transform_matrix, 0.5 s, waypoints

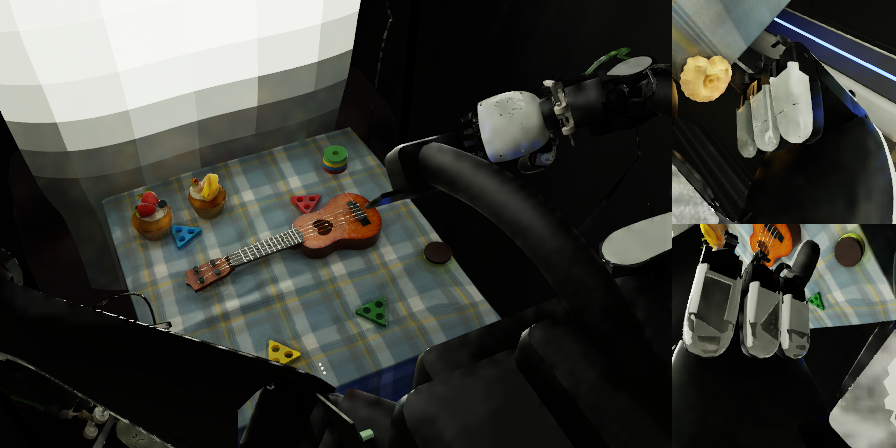R 374 -317 149, 1 0 -100, -44 -90 0, 56, tips 40 115 72, 44 38 85, 26 79 3, 39 82 -12, 57 74 -22. L 218 260 -1, 1 2 -100, -68 -73 -2, 39, tips 23 -104 81, 23 -44 87, 19 -76 14, 35 -75 4, 52 -75 -7. Camera -245 248 857, 62 -29 -73, -42 -91 0
right matrix: 0.896 -0.445 0.005 0.374 -0.445 -0.896 0.001 -0.317 0.004 -0.003 -1.000 0.149; gripper: 0.056; thumb: 0.040 0.115 0.072; index: 0.044 0.038 0.085; middle: 0.026 0.079 0.003; ring: 0.039 0.082 -0.012; little: 0.057 0.074 -0.022
left matrix: 0.732 -0.681 0.011 0.218 -0.681 -0.732 0.020 0.260 -0.005 -0.022 -1.000 -0.001; gripper: 0.039; thumb: 0.023 -0.104 0.081; index: 0.023 -0.044 0.087; middle: 0.019 -0.076 0.014; ring: 0.035 -0.075 0.004; little: 0.052 -0.075 -0.007

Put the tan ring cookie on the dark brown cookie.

right matrix: 0.895 -0.445 0.005 0.374 -0.445 -0.895 0.001 -0.317 0.004 -0.003 -1.000 0.149; gripper: 0.061; index: 0.044 0.039 0.085
left matrix: 0.735 -0.678 0.012 0.219 -0.678 -0.735 0.009 0.258 0.003 -0.015 -1.000 0.000; gripper: 0.027; thumb: 0.024 -0.102 0.081; index: 0.024 -0.046 0.086
